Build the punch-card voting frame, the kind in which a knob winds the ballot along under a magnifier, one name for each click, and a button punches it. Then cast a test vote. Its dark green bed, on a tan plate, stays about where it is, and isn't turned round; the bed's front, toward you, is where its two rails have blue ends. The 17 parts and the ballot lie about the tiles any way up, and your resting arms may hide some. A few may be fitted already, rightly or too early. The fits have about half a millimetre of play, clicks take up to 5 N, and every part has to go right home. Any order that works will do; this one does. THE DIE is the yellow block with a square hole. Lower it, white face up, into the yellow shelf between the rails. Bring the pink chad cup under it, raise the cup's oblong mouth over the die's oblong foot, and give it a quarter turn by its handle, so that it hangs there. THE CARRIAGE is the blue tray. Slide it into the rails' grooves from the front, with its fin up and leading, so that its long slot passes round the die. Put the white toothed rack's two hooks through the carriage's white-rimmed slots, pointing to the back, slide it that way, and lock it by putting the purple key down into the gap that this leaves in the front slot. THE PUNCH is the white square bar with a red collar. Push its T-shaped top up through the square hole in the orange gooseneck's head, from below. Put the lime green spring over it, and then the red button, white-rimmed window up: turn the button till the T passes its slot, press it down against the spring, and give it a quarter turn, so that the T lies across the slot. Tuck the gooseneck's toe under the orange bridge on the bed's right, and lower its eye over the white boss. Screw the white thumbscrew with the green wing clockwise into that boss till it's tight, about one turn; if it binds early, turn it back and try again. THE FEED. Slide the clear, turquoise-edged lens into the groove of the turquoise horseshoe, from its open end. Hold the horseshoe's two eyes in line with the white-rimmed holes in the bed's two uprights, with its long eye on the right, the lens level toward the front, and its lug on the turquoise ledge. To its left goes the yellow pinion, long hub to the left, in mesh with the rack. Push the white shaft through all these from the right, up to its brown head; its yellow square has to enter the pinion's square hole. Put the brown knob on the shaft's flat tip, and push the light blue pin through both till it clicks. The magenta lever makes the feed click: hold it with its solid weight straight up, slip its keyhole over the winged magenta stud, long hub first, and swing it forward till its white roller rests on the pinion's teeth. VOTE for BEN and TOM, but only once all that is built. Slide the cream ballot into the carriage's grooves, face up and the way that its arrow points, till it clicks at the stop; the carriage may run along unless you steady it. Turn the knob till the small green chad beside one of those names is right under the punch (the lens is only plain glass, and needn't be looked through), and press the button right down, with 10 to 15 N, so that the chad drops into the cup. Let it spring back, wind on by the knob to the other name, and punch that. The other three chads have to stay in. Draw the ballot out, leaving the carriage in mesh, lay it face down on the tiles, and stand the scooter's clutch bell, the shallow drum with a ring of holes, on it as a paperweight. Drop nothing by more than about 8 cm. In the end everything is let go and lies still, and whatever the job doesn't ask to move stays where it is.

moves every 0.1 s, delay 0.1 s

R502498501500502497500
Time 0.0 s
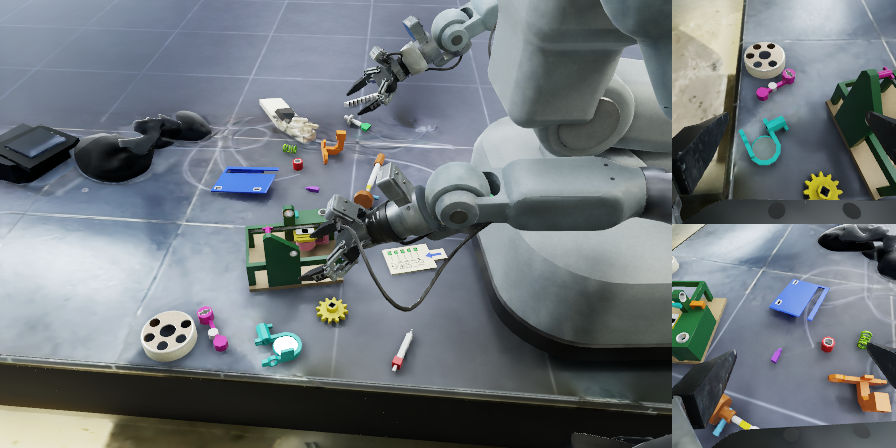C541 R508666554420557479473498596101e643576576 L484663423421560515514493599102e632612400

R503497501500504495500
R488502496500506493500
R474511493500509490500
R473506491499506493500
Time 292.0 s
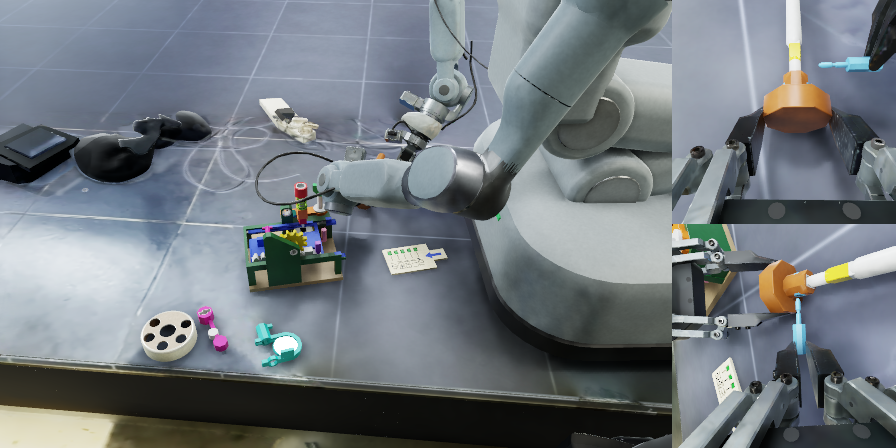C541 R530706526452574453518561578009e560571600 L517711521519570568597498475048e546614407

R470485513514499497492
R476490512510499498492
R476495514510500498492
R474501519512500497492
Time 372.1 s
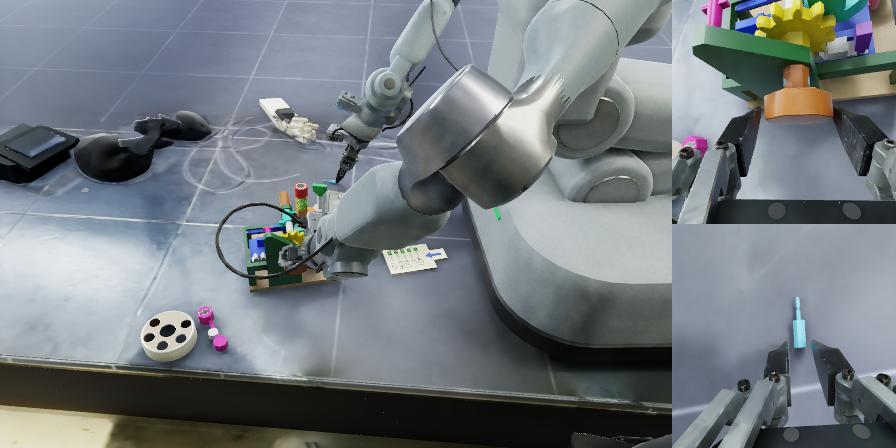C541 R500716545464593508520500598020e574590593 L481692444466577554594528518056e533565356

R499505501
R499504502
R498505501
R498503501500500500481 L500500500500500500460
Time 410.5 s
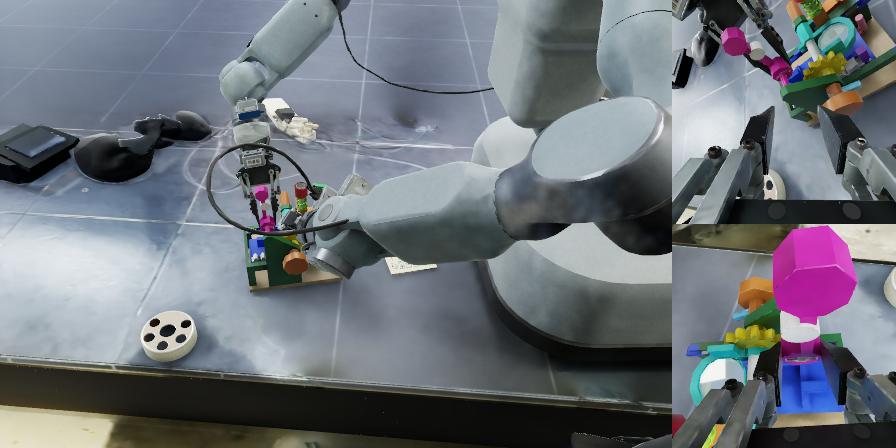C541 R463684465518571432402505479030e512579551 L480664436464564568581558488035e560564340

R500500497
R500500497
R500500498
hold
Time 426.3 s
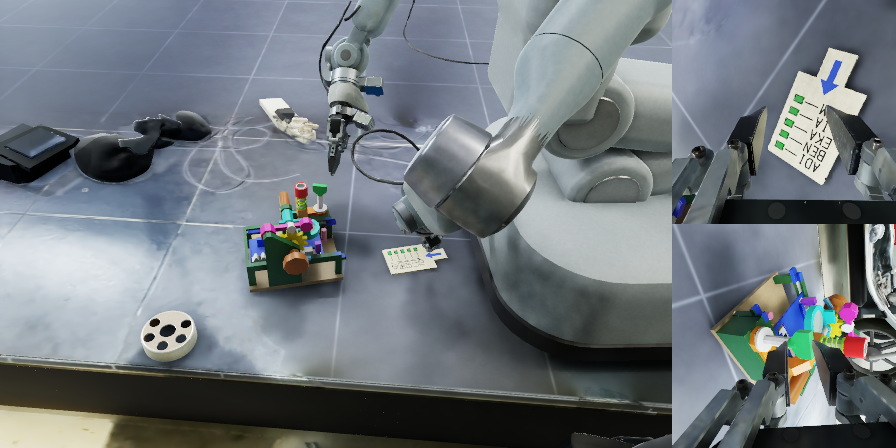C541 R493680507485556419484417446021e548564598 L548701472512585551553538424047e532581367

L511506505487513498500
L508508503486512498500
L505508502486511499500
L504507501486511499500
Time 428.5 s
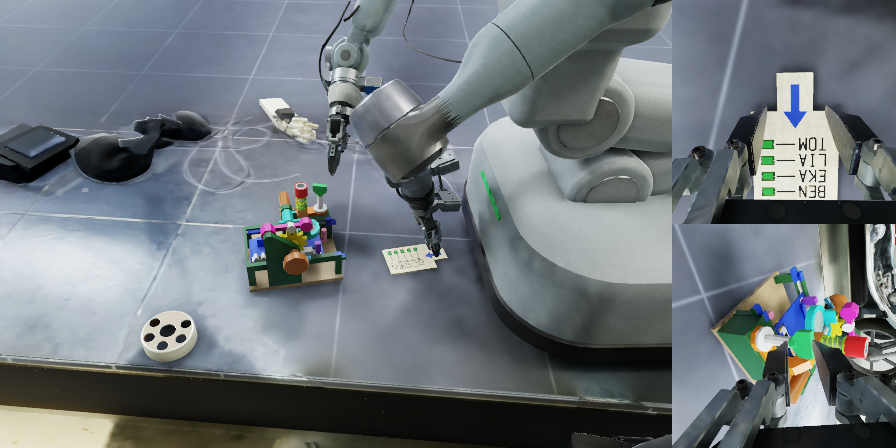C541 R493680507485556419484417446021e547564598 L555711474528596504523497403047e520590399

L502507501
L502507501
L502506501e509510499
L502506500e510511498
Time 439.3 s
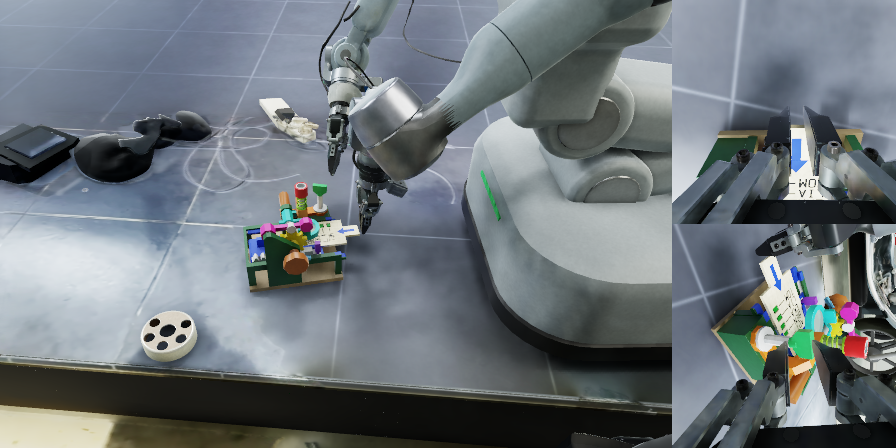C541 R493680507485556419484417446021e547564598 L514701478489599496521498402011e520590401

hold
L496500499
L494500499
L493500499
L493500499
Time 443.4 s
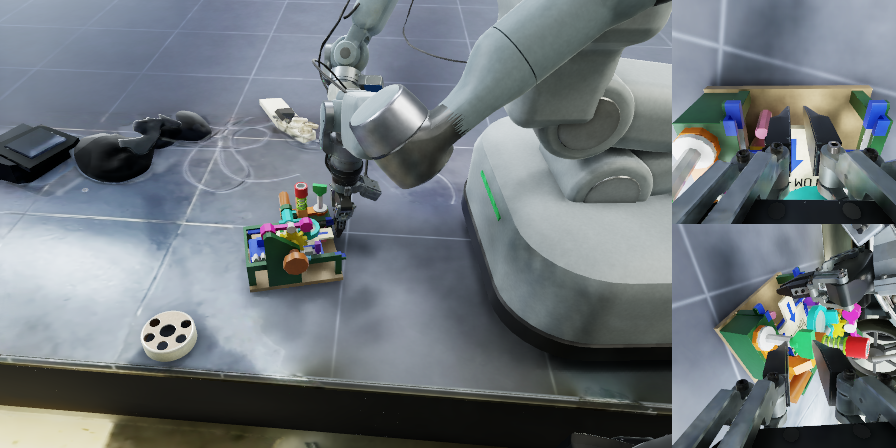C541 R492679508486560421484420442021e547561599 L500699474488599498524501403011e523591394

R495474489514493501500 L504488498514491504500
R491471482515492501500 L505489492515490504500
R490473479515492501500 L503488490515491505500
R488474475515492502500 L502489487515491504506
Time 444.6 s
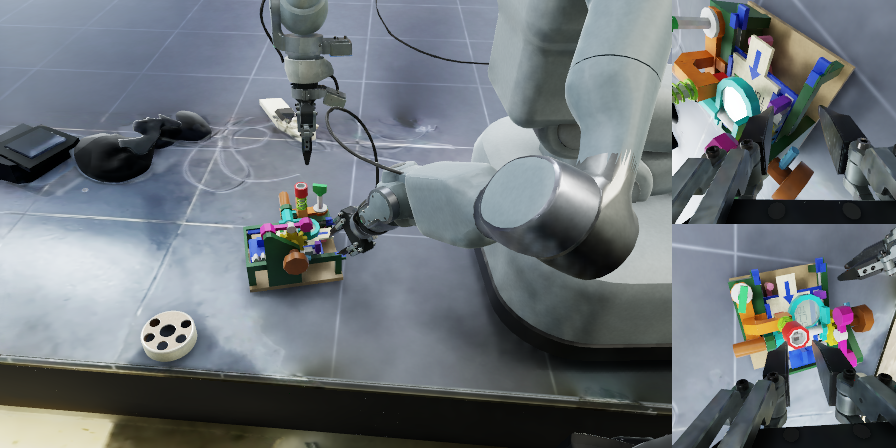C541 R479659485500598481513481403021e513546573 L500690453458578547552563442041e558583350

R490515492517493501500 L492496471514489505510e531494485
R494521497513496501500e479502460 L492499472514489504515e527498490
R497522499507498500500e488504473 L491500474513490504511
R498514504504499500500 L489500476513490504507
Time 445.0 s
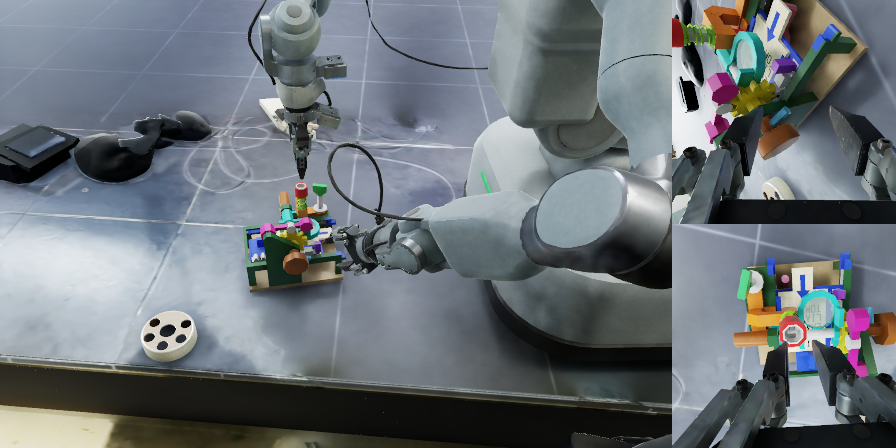C541 R476666482500600499521499402021e504547557 L497688442443561556553578468059e569582345

R498505502 L489501479514489504500
L488503483513489504500
L488505488513490504500
L486505495513491504500
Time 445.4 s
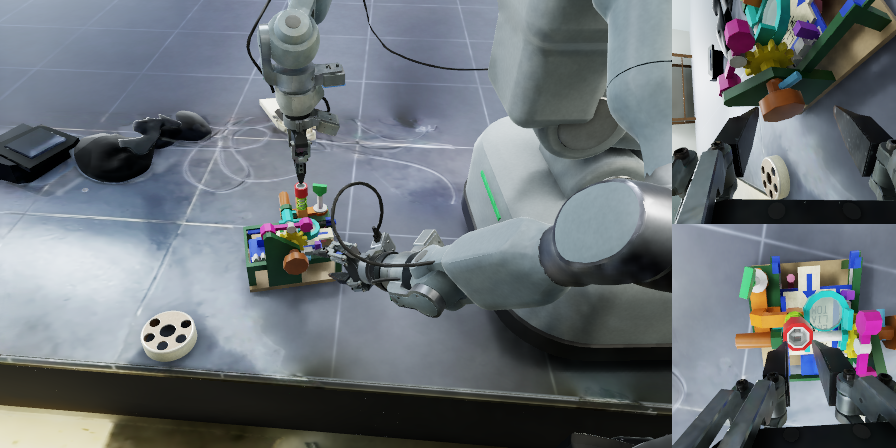C541 R476667482500600500521500402021e503547555 L493688439433546558551586490060e573585346

L486507496511491504500
L489505498508493503500
L492505499504496501500
L491504500
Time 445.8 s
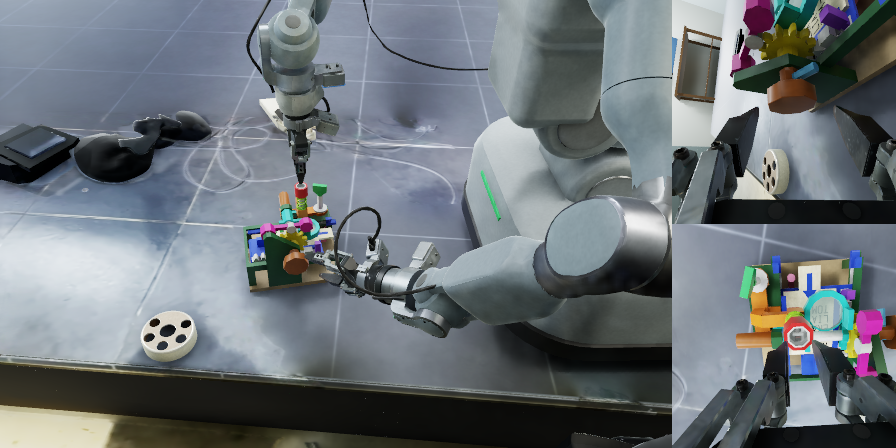C541 R476667482500600500521500402021e503547555 L489691439426537556548588505060e574592351

L491502502502498501500
L491501502
L492502503502499501500
L493502501
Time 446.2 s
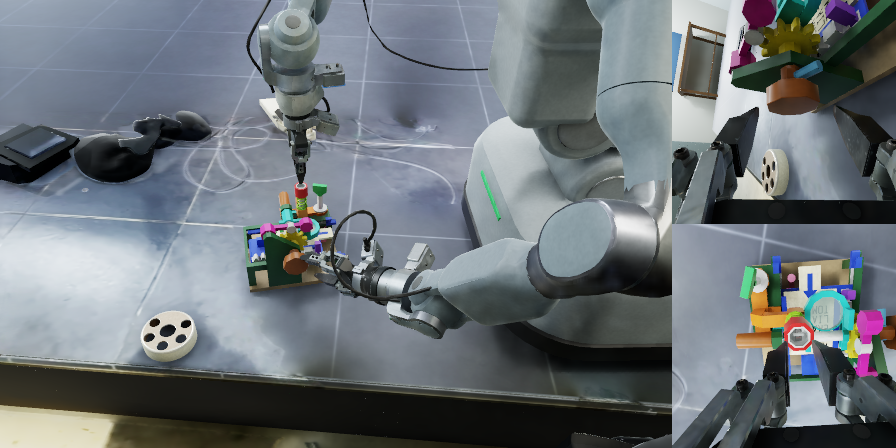C541 R476667482500600500521500402021e503547555 L487692441425535556547588508060e573594353

L495501499
L496499498
L497498499
L497498499
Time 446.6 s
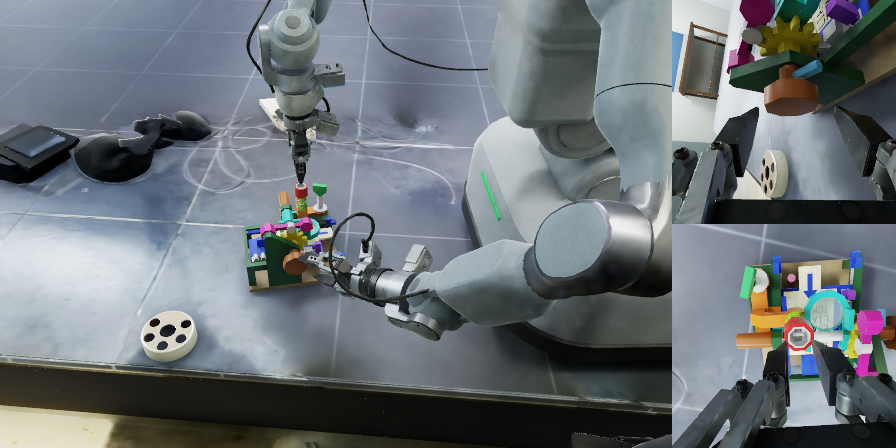C541 R476667482500600500521500402021e503547555 L486692440425535556547588508060e573595353

L498499500
hold
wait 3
L495502503501500499500
L490503506502500498500
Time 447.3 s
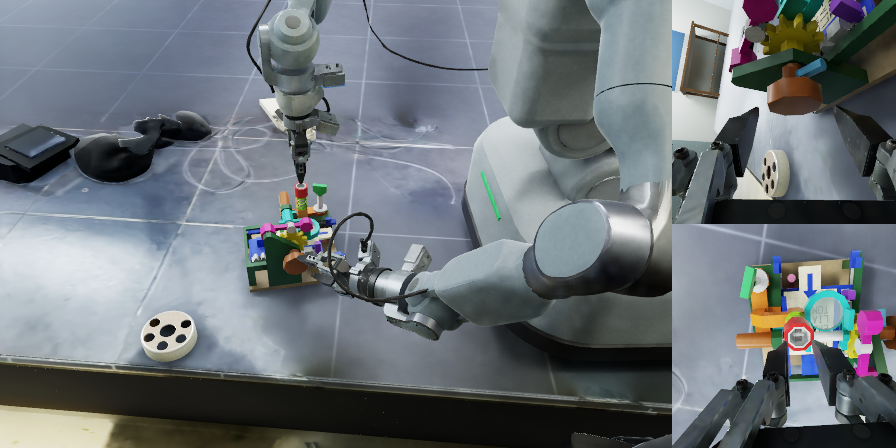C541 R476667482500600500521500402021e503547555 L485692441425534556547588510060e572596354

L488504507
L491504506
L494504505
L495504504
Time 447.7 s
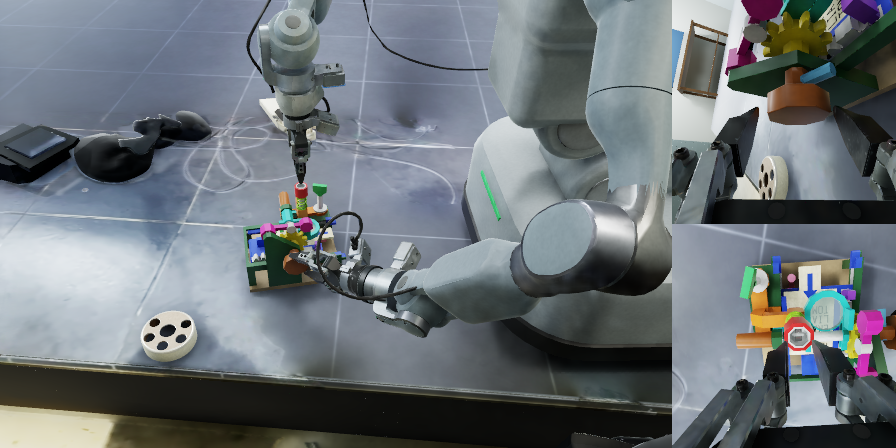C541 R476667482500600500521500402021e503547555 L481693444425534556548587510060e570597356

L494504504
L495503503
L496502502
L496503503
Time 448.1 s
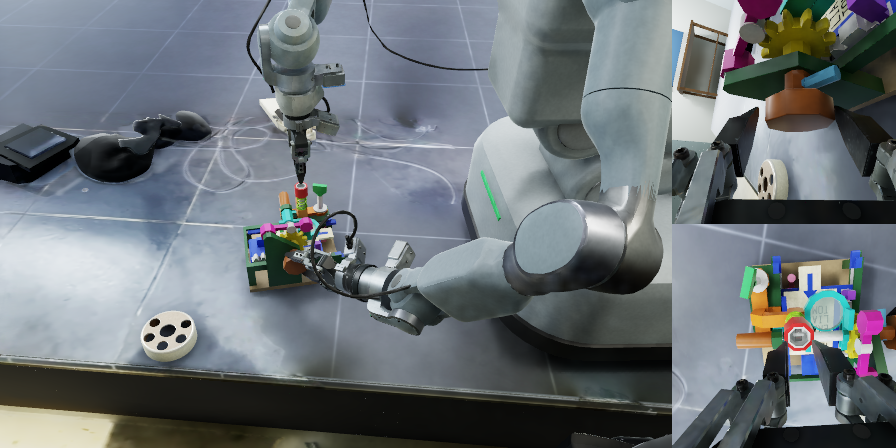C541 R476667482500600500521500402021e503547555 L479694445425534556548587510060e569599358

L498502502500500500494
L500501501500500500494
L501501499500500500488
L501501500500500500488
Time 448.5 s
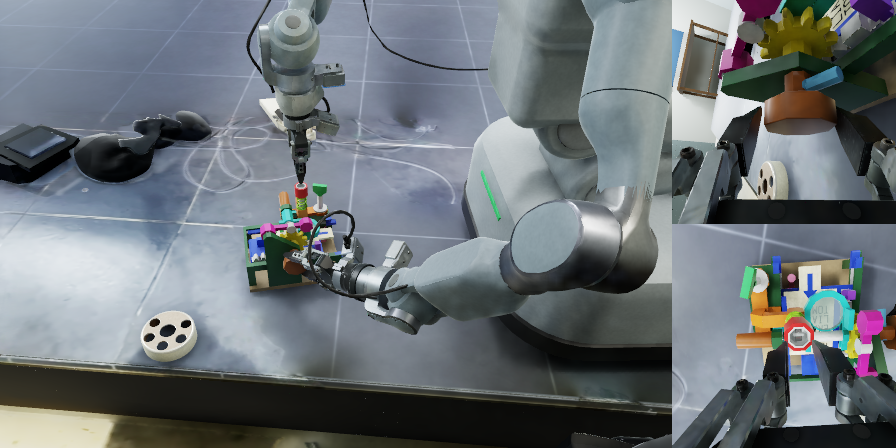C541 R476667482500600500521500402021e503547555 L478694446425534556548587511050e569599359

L501501500500500500488
L500500500500500500488
L500500500500500500494
L500500500500500500494
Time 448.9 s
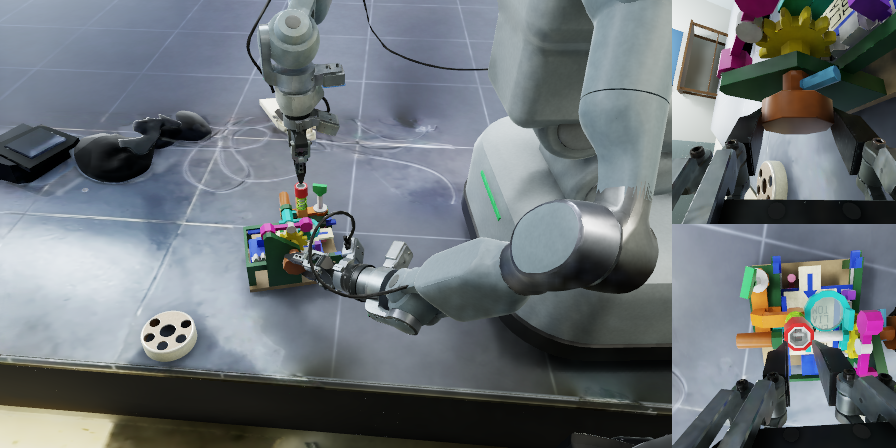C541 R476667482500600500521500402021e503547555 L479694446425534556548587511048e569599359

L500500500500500500494
L500500500500500500504
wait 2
R501503500
R501506500
R501507500
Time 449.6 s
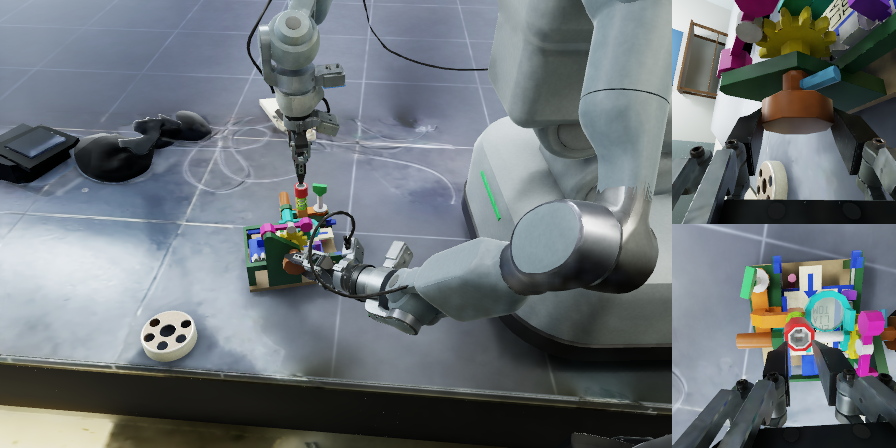C541 R476668482500600500521500402021e503548555 L479694446425534556548587511048e569599359

R500507500
R499507499
R500507499
R500507499
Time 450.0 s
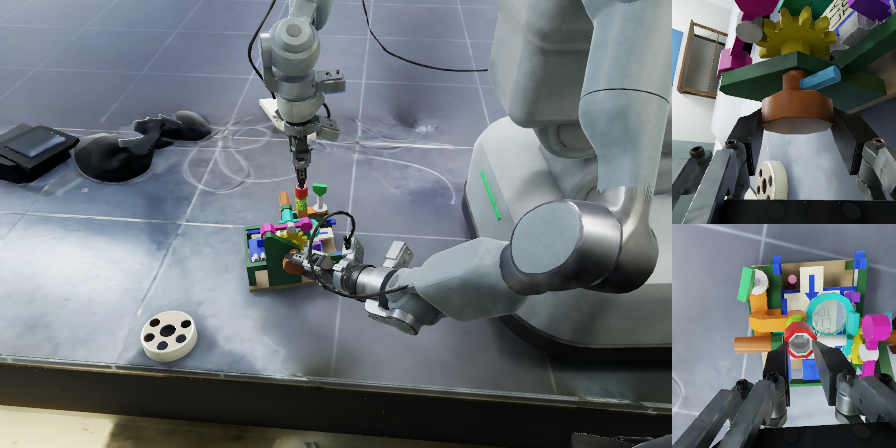C541 R476670482500600500521500402021e503549554 L479694446425534556548587511048e569599359

R500507500
R500507500
R500508500
R501509500
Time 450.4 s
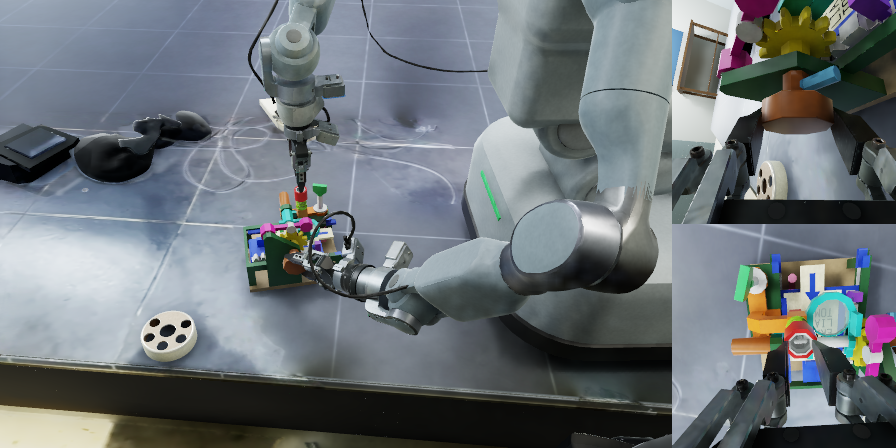C541 R476672482499600500521500402021e503550553 L479694446425534556548587511048e569599359

R502511500
R501507501
R502506501
R502506501
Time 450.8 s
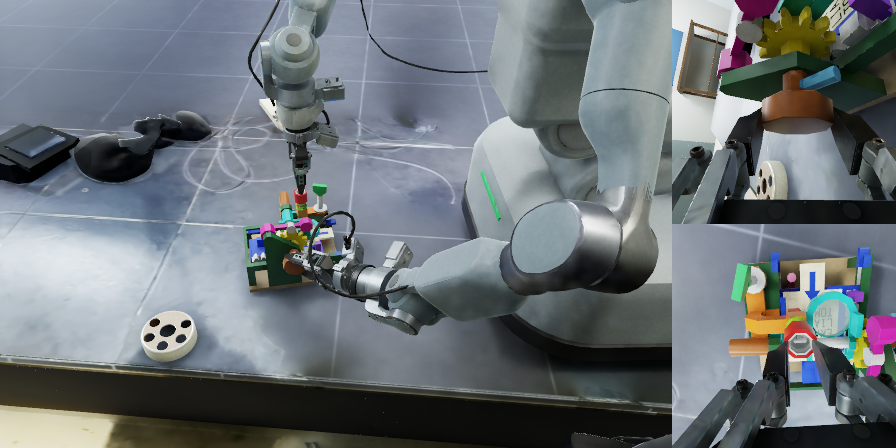C541 R476673482499600500521500402021e503551553 L479694446425534556548587511048e569599359

R502506501
R502506501
R502506501
R502506501
R502506501
R502506501
R502506501
R502506501
R502506501
R502506501
R502501501
R502496501
R502491501
R501487501
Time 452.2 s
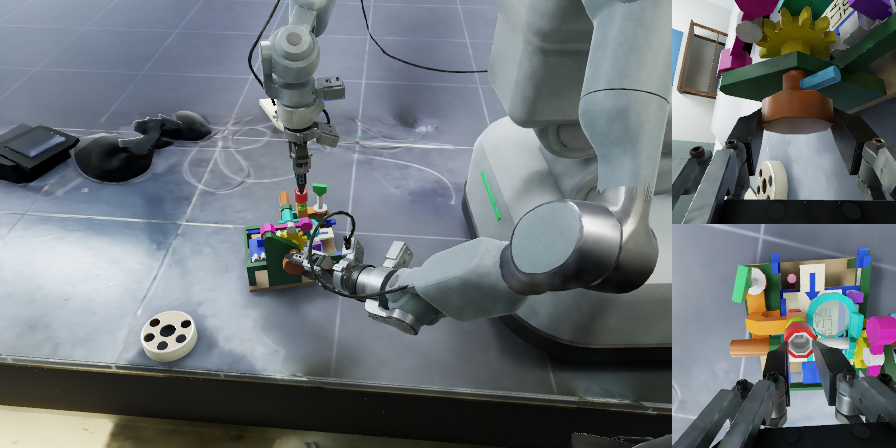C541 R476672482500600500521500402021e503550553 L479694446425534556548587511048e569599359

R500487500
R500487500
R500491499
R500496499
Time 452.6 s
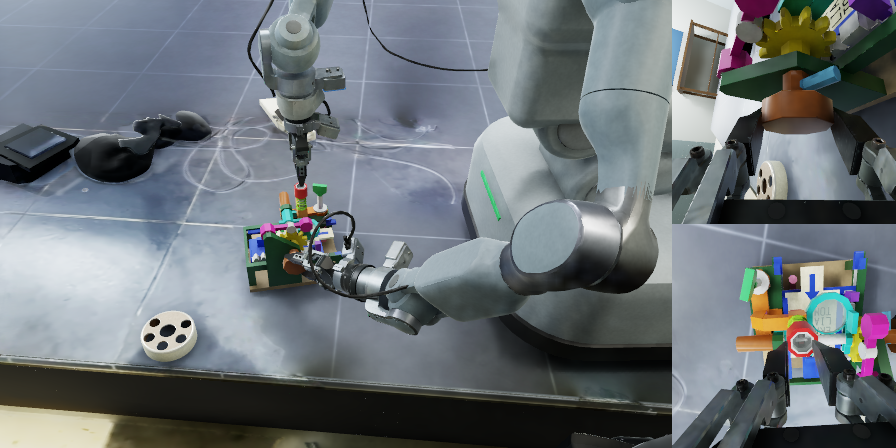C541 R476668482500600500521501402021e503548555 L479694446425534556548587511048e569599358

R501499499
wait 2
L500501500501500492500
L501501500503500484500
L501500500503501482500
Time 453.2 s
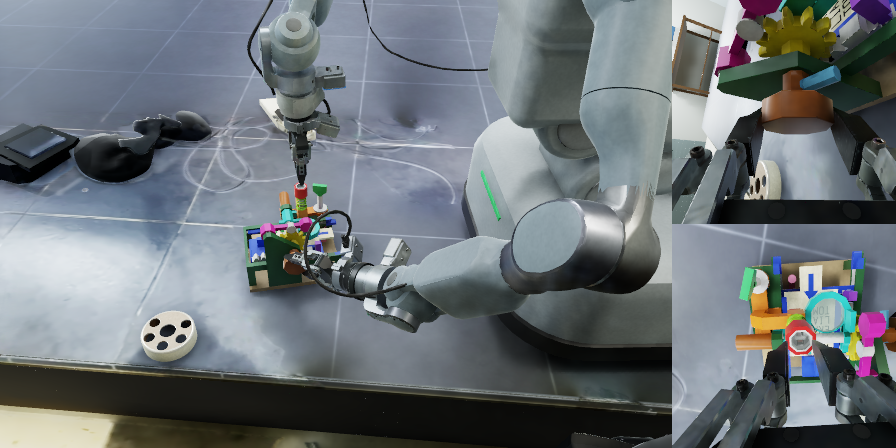C541 R476668482500600500521500402021e503548555 L479694446431543558560579514048e568596356

L501500500502501483500
L501500500502500483500
L501500500503500483500
L501500500503501483500
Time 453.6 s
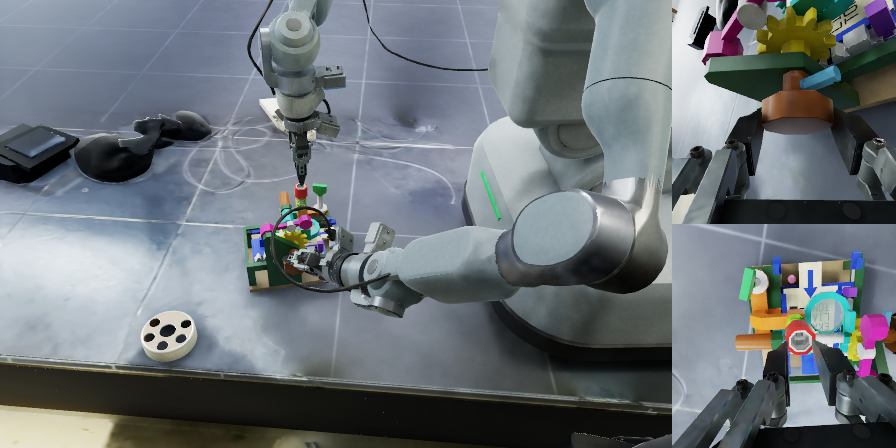C541 R476668482500600500521500402021e503548555 L479694446442555560577562517048e566592353

L501500500503501483500
L501500500503500483500
L501500500503500483500
L501500500503501483500
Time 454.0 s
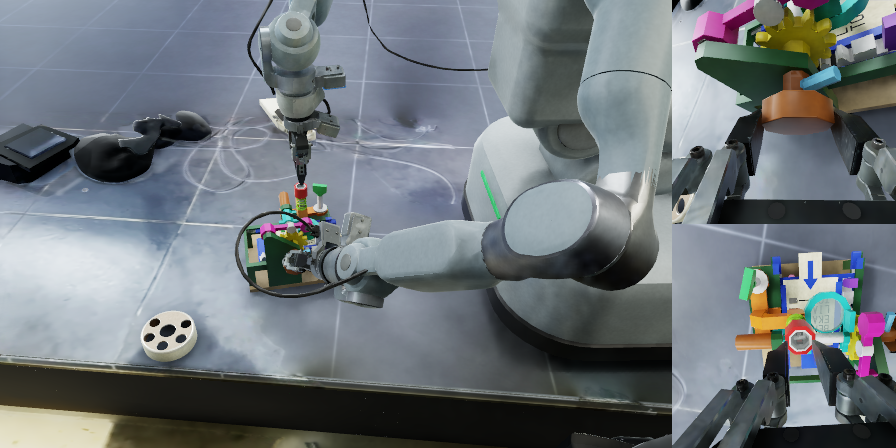C541 R476668482500600500521500402021e503548555 L480693446460566564591536520048e561589353

L500500500502501483500
L500500500502500482500
L501500500503500483500e490504508
L500500500503500483500e489506510
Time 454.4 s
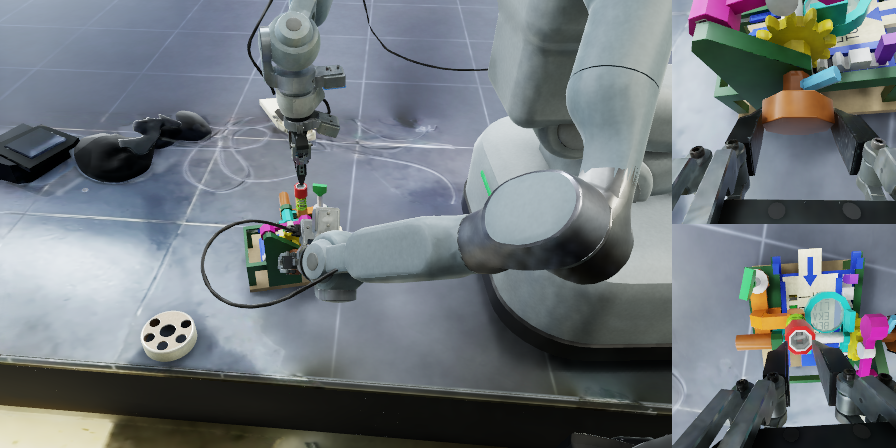C541 R476668482500600500521500402021e503548555 L480692446477571566597513520048e556589355

L500500500503500482500
L500500500503500483500
L500500500503500483500
L500500500504500482500
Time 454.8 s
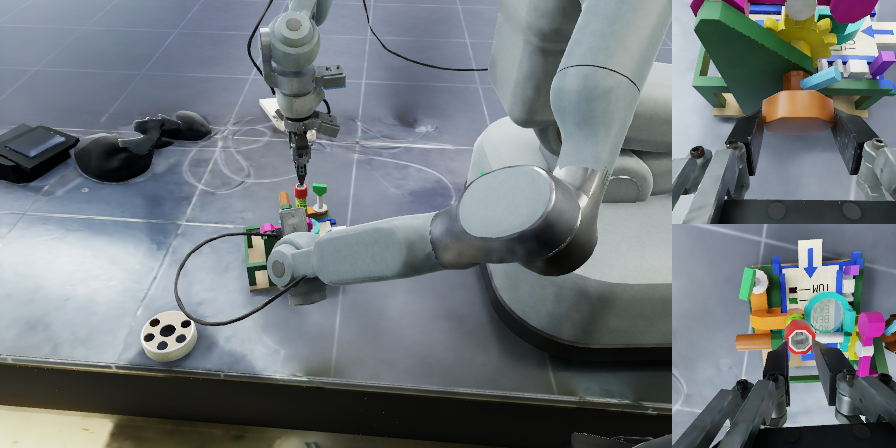C541 R476668482500600500521500402021e503548555 L480691446498571571596483520048e549591361

L500500500504500482500
L500499499503500483500
L500499499503500483500
L500499500503500482500
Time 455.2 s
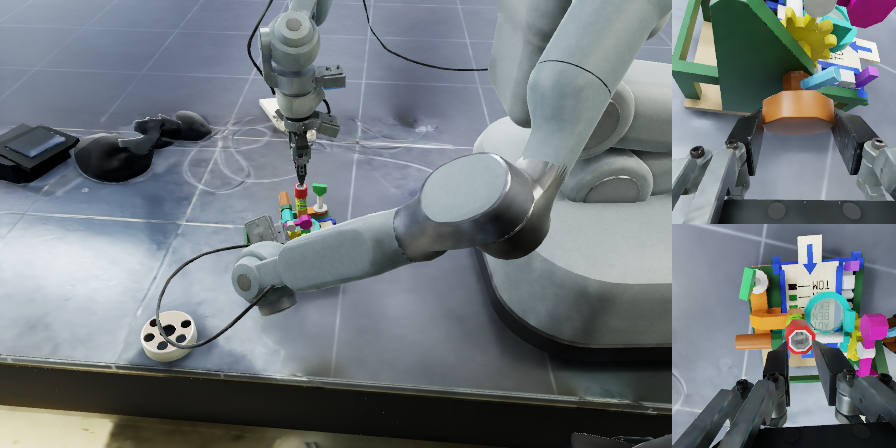C541 R476668482500600500521500402021e503548555 L480691446513566574590461519048e541593369

L500499500503500482500
L499500499502500490500
L499500499501499497500
hold
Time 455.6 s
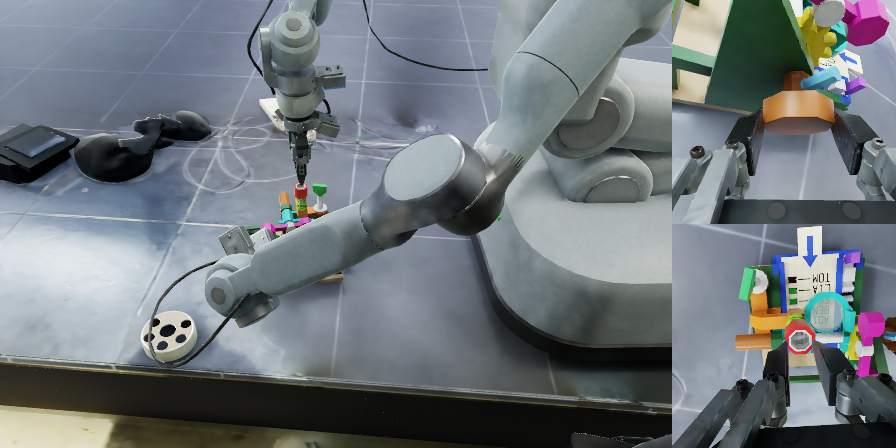C541 R476668482500600500521500402021e503548555 L480690446523561576583447517048e534594378

hold
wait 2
R500504500
R500507500
R500509501
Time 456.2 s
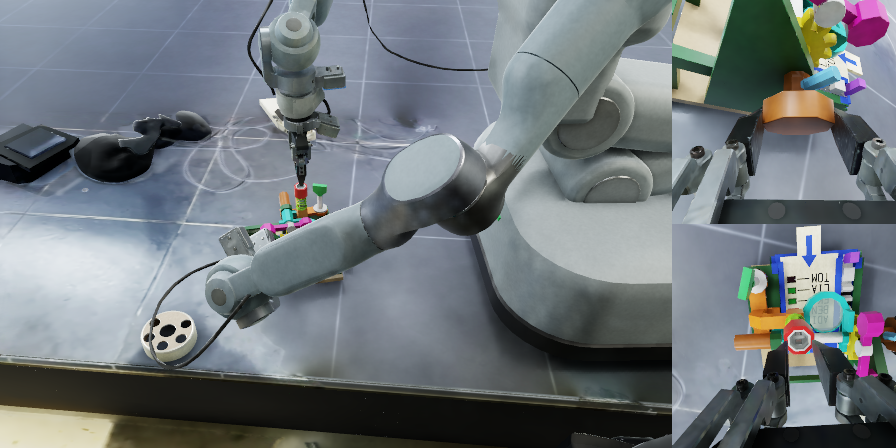C541 R476668482500600500521500402021e503548555 L480690446523561576583446517048e534594378

R500509501
R500509501
R500509501
R501510501
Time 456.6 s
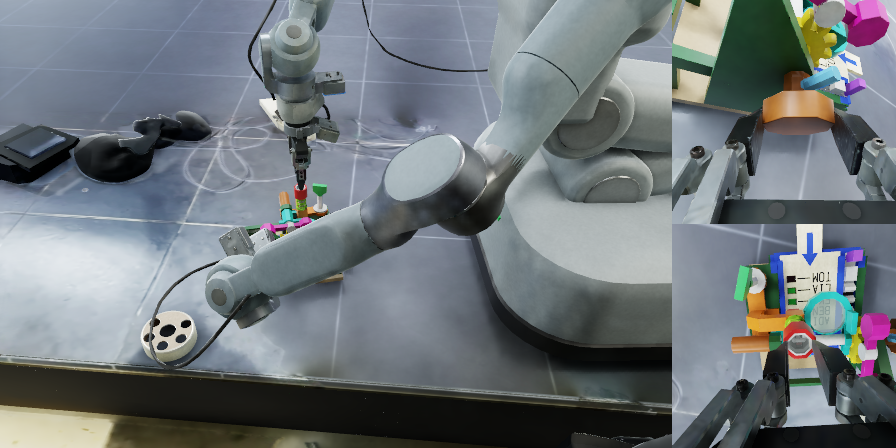C541 R476671482499600500521500402021e503550554 L480690446523561576583446517048e534594378

R501510501
R501510501
R501511501
R501511501
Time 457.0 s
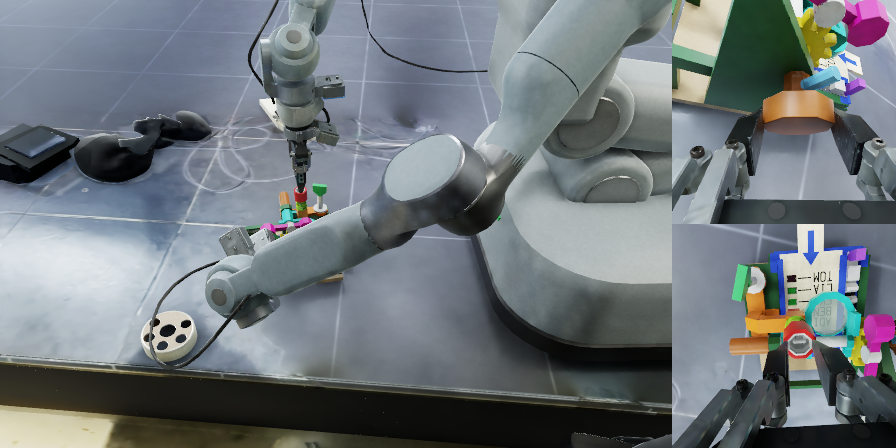C541 R476673481499600500521500402021e503551553 L480690446523561576583446517048e534594378

R502507502
R503506502
R503506502
R503506502
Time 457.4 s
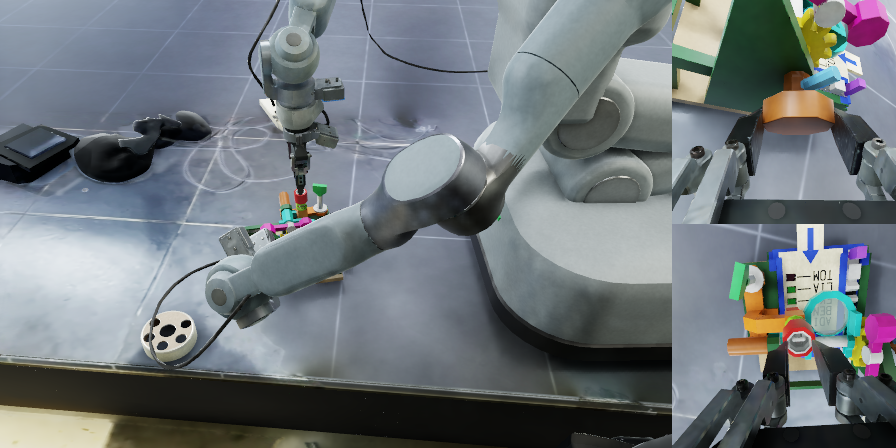C541 R475673481499600500521500402021e503551553 L480690446523561576583446517048e534594378

R503506502
R503506502
R503506502
R503506502
R503506502
R503506502
R503506502
R503506502
R503501503
R503496503
R502491502
R501489501
R501488501
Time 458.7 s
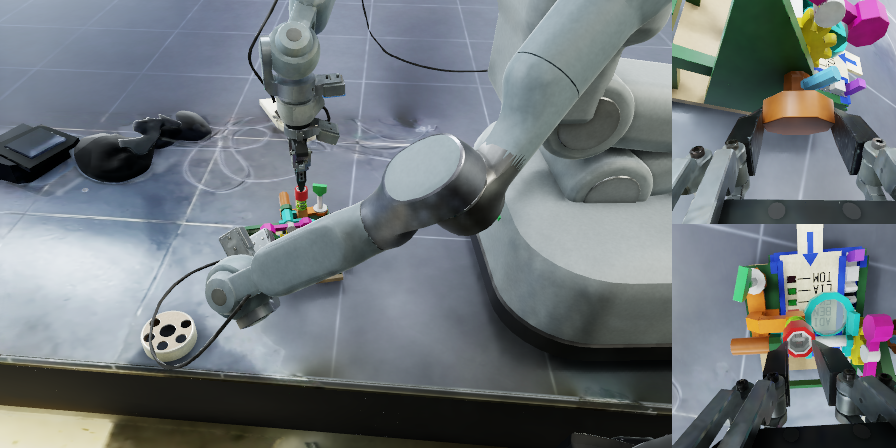C541 R476670482499600500520500402021e503549554 L480690446523561576583446517048e534594378

R501488501
R500493501
R500498500
hold
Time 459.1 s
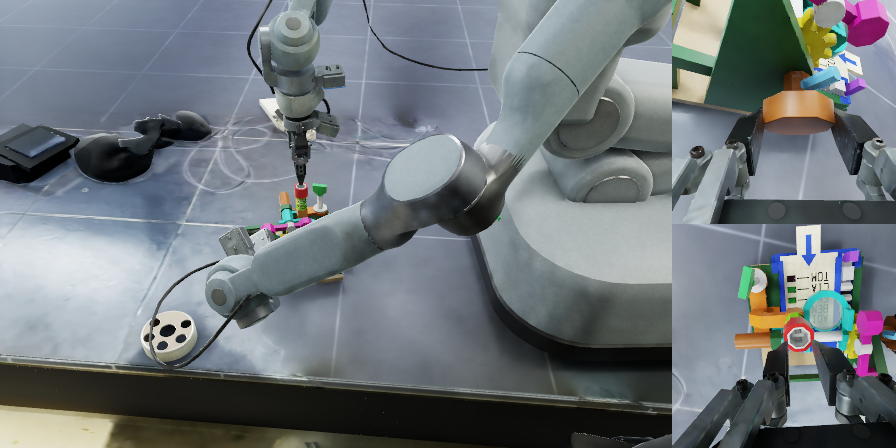C541 R476667482499600500520500402021e503547555 L480690446523561576583446517048e534594378

hold
R511501502
R520502502
R527512500500500499508
R529522498500500499508
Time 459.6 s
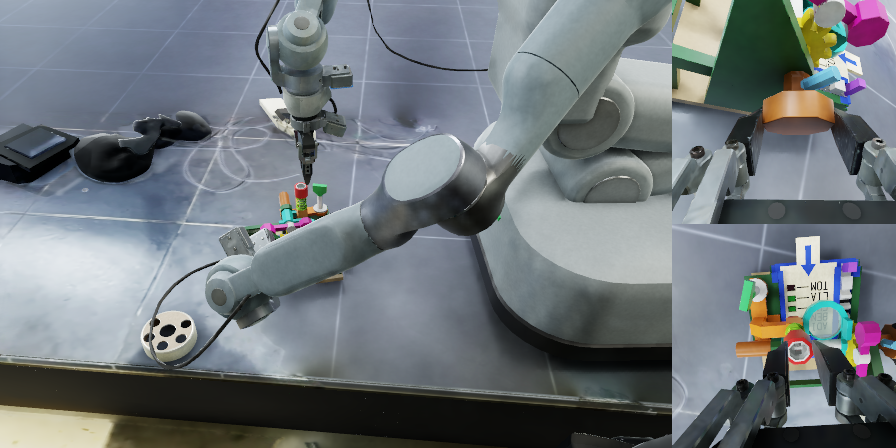C541 R481668482499600500520500402023e504549556 L480690446523561576583446517048e534594378

R529525499500499499506
R527525498500499499512
R525527497500499499511
R524527497500499499507
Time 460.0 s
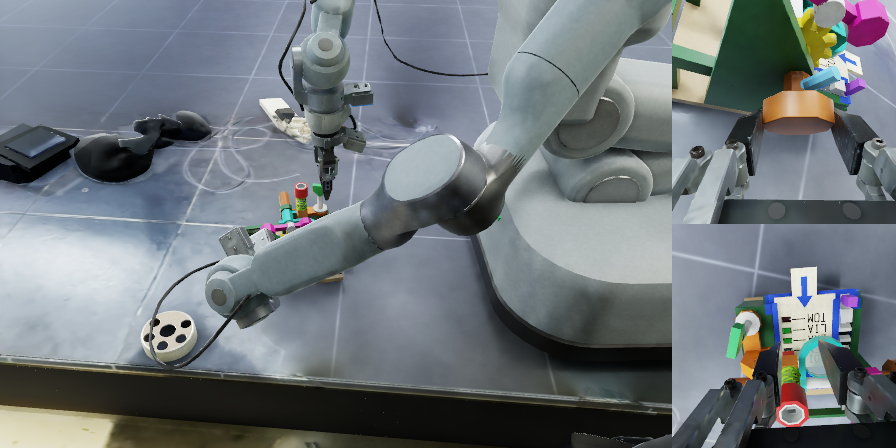C541 R492679481500600499521500402037e505555555 L480690446523561576583446517048e534594378

R521526498500500499508
R516524498500500499506
R512522499e499511491
R509518500e499508492
